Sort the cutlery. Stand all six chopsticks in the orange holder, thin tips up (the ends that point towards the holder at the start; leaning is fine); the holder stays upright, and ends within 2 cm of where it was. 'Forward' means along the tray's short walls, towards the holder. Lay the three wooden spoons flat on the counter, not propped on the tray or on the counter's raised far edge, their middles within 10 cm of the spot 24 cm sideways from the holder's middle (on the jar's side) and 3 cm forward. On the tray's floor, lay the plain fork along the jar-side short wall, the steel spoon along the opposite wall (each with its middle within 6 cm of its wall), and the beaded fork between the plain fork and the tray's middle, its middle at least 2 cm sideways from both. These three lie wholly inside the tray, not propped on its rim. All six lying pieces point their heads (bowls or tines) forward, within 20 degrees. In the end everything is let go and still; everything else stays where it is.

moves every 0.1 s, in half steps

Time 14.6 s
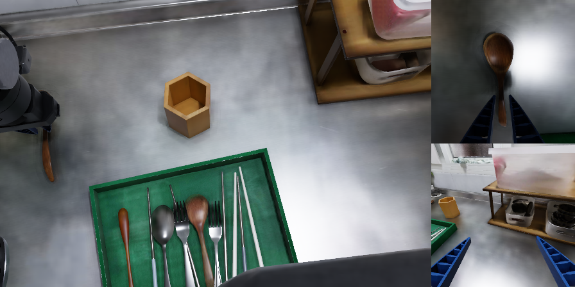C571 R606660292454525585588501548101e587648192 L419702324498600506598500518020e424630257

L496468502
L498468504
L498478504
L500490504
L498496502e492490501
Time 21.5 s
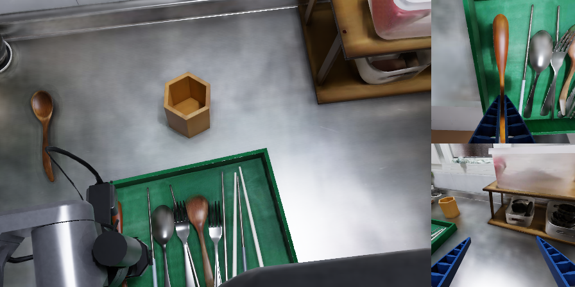C571 R606660292454525585588501548101e587648192 L463694262499600506598500518006e401616241

L499490506
L500496504
hold
hold
L499498508e502500502
L499500528506500501495e504504504
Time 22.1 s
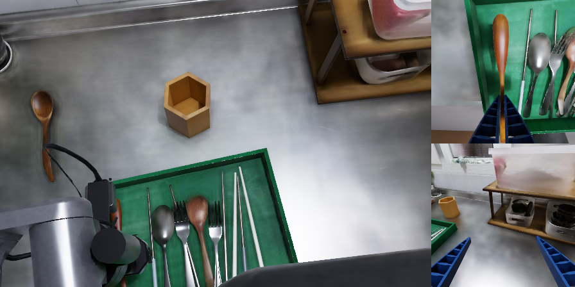C571 R606660292454525585588501548101e587648192 L462693264498600507598500518006e401615241

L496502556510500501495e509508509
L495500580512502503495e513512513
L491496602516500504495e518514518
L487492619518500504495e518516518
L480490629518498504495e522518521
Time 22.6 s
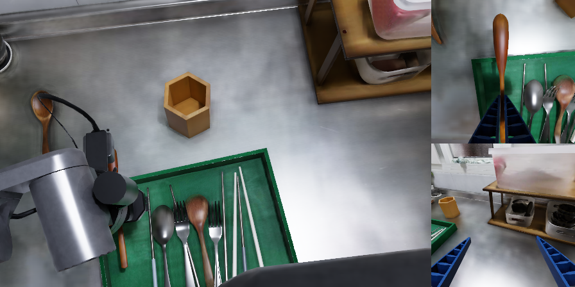C571 R606660292454525585588501548101e587648192 L459693288495598520599502517006e405619245

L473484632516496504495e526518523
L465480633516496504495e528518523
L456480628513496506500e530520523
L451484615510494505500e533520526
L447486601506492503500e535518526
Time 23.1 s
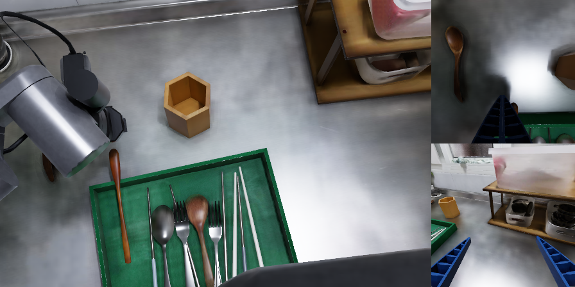C571 R606660292454525585588501548101e587648192 L447689320489595530598505520000e412623250

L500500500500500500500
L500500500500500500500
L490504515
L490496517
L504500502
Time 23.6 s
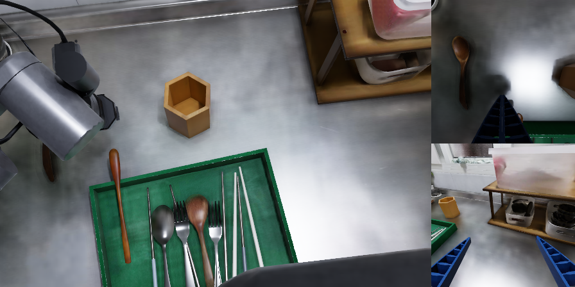C571 R606660292454525585588501548101e587648192 L445688323489595530598505521000e413624251

hold
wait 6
L507500491e494496497
L524502462500504498500e481488490
L541510422498508498500e466476478
L546524378492508495500e459468471
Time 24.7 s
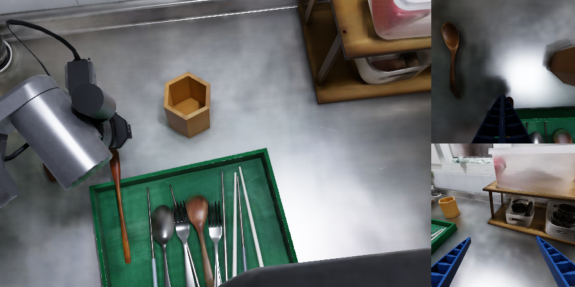C571 R606660292454525585588501548101e587648192 L453689312492595531598502518000e409621249

L543530350487506494500e457466469
L530528352483504494500e465470472
L518518395486504496500e478480481
L501508454494502499500e491492491
L497502490
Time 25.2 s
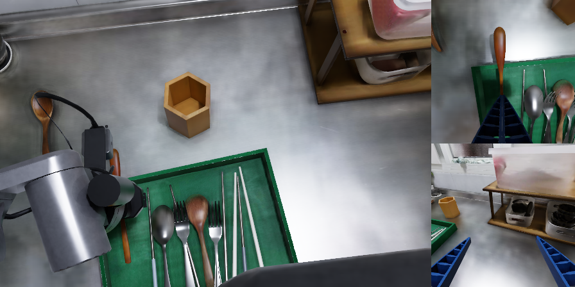C571 R606660292454525585588501548101e587648192 L459694287497598522599500515000e403616244

L496502498
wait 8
L500512500500500500527
L500524498500500500527
L501530494498500500518
L503522494
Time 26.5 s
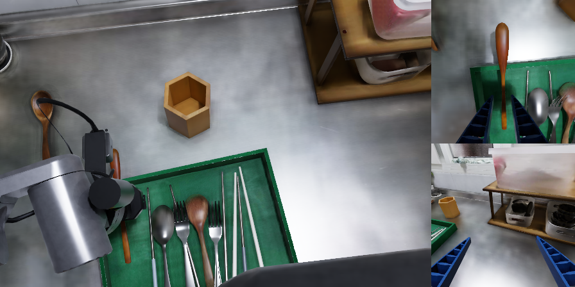C571 R606660292454525585588501548101e587648192 L458698287497598522599500516026e403618243

L502522496
L502526498
L502528496
L502524496
L502516496
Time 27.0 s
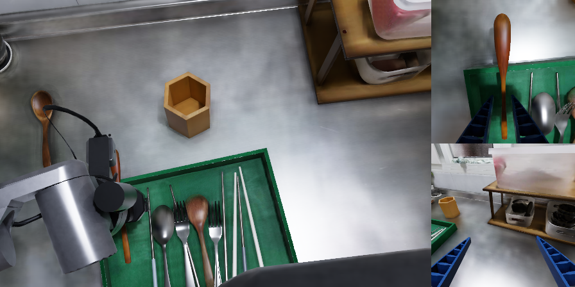C571 R606660292454525585588501548101e587648192 L458703287497598522599500516026e404620242

L502512496
L504508496500500500473
L502504496498500500473
L502502498498500500488
L502500498500500500495
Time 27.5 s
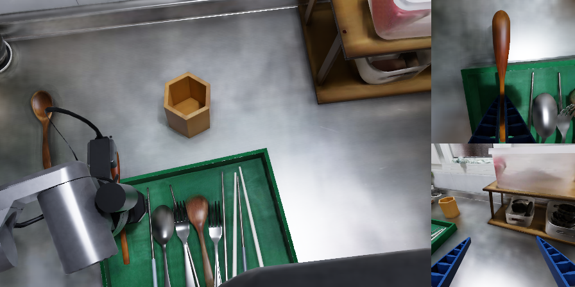C571 R606660292454525585588501548101e587648192 L458705287497598522599500516006e404621242

L502500500500500500495
L502502498500500500495
L502490496
L502478496
L500470500
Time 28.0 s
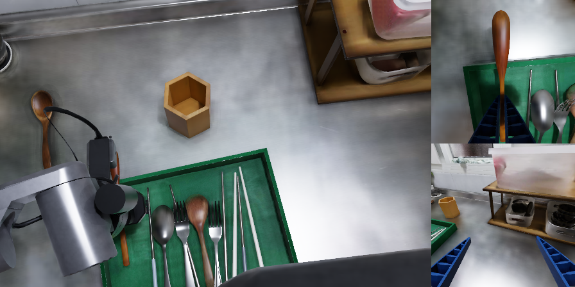C571 R606660292454525585588501548101e587648192 L458702286497598521599500516006e404620242

L500468500
L502468500
L502470500
L500478502
L500490502
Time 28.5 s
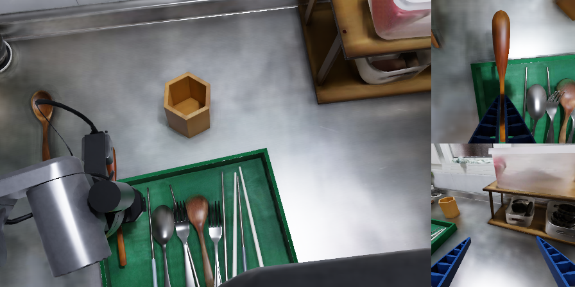C571 R606660292454525585588501548101e587648192 L459696286497598522599500516006e403617243

hold
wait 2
L501496510e502500504
L498490536506500501495e505504509
L494480574516502504495e511508511
L486468605522500504495e516512518
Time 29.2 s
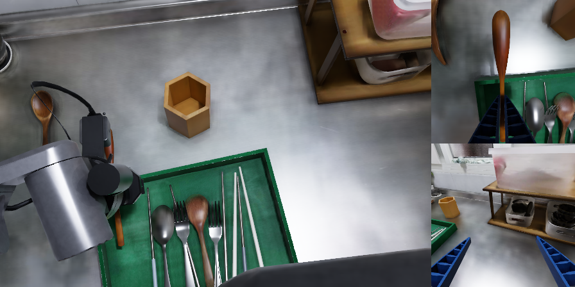C571 R606660292454525585588501548101e587648192 L457693297495596529599501515006e405618245

L482454631526498505495e522514522
L470440646529496507495e527516527
L459428650529494507495e531516530
L444422647525490509495e537518532
L431422637521486508495e540518535
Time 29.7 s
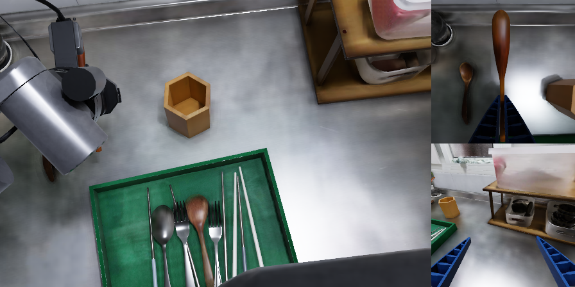C571 R606660292454525585588501548101e587648192 L445675334485585550598505521006e412622252

L421432616515482506495e543516533
L410448591510480505495e545516531
L408472564500482502495e547516529
L415500537490482499495e549514530
L428528510483484494495e549512528
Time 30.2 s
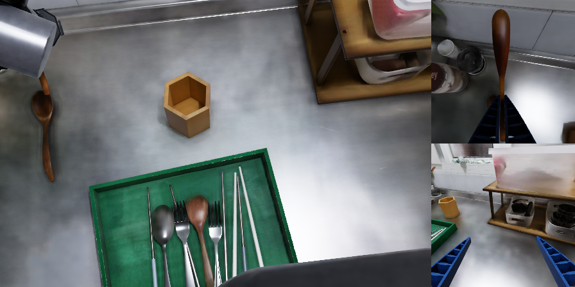C571 R606660292454525585588501548101e587648192 L421668352474584548593509535006e424626260

L447554486475490491495e550512524
L469576466469494487495e548510521
L497590451468500482495e546510517
L518596442466504482495e545508515
L539596436464508480495e543506515
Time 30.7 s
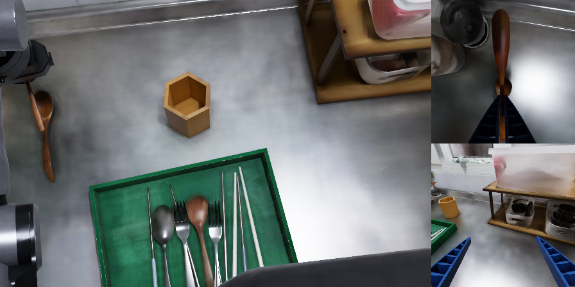C571 R606660292454525585588501548101e587648192 L417689341484597521594509533006e436629264

L551586437468512478495e539504512
L557572440472512481495e531506507
L554558448478510483495e526504505
L545540461483510488495e520504504
L529524477491506491495e512500503
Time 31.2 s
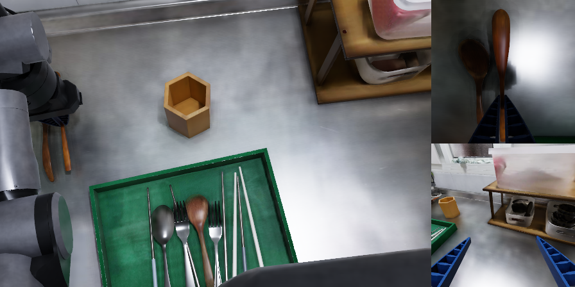C571 R606660292454525585588501548101e587648192 L429705328499600501597501523006e442629266

L513508493e506500501
L504502498
hold
hold
hold
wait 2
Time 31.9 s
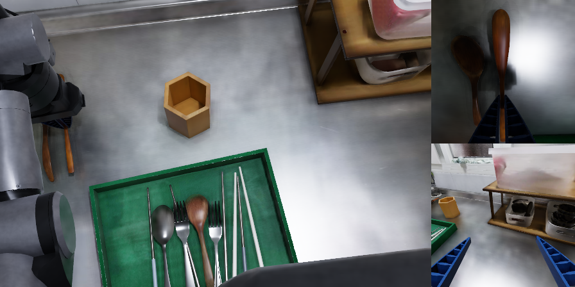C571 R606660292454525585588501548101e587648192 L430705327500600500597500522006e443629266

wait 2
L500512500
L500522500
L500522500
L500514502
L500510502
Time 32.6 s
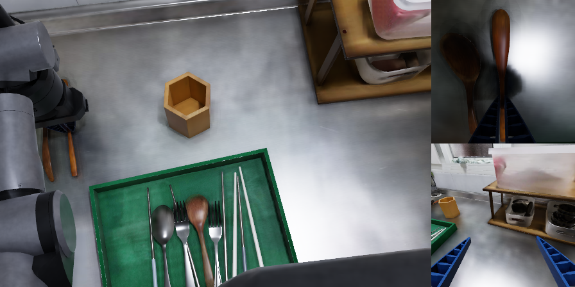C571 R606660292454525585588501548101e587648192 L430710327500600500597500522006e443629267

L498504502500500502514
L498500502500500502512
L500498504500500500507
hold
L498498504
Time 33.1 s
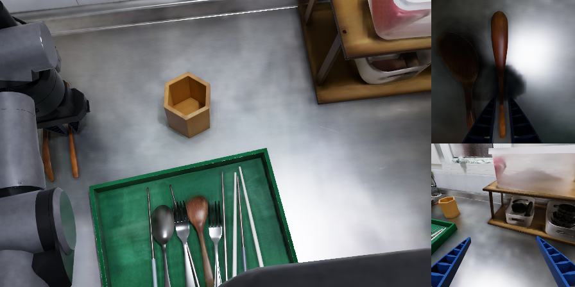C571 R606660292454525585588501548101e587648192 L430710327500600499598500522016e443628267

L496498504
L498486504
L498472504
L498470502
L500472500
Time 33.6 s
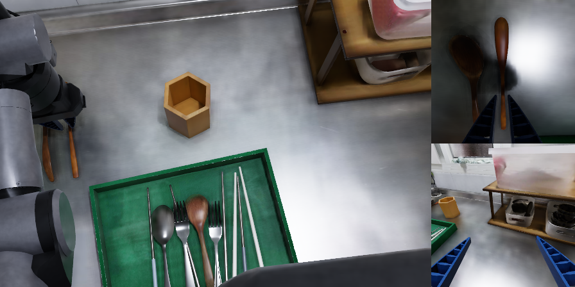C571 R606660292454525585588501548101e587648192 L430705327500600499598500522016e443629267

L500474500
L500472502e485502494
L500482502e483500494
L492494499
L496500498
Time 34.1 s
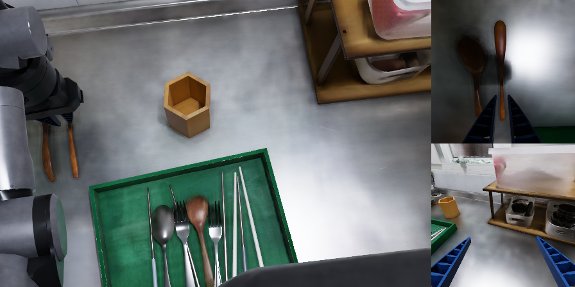C571 R606660292454525585588501548101e587648192 L430701327500600500598500522016e441629266

hold
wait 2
L498496504502498502500e498502498
L497488512506496505500e496504498
L498476522509494507500e494504495
L502464532513492507500e492502495
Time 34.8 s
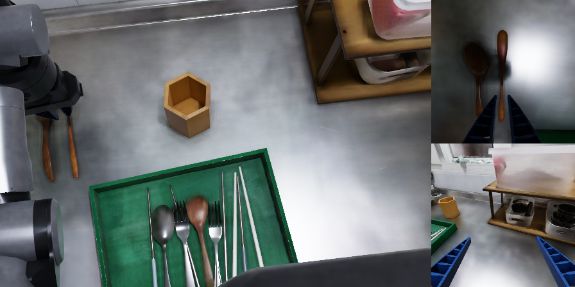C571 R606660292454525585588501548101e587648192 L430697331497600505596502526016e440630265

L512456540517492510500e490504495
L522452539521492510500e489506491
L539452532521496508500e485508488
L558456522519498506500e485506490
L578462509518500504500e485506488
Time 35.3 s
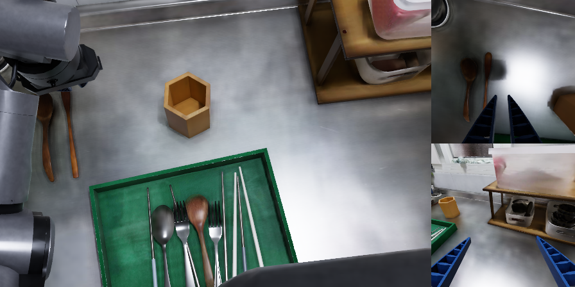C571 R606660292454525585588501548101e587648192 L441685339490597522594502533016e437631263

L594476488514504502500e483508486
L607492463508508499500e482508484
L612508436502512496500e480510484
L613522408496514496500e480510482
L603534383490514497500e480510482
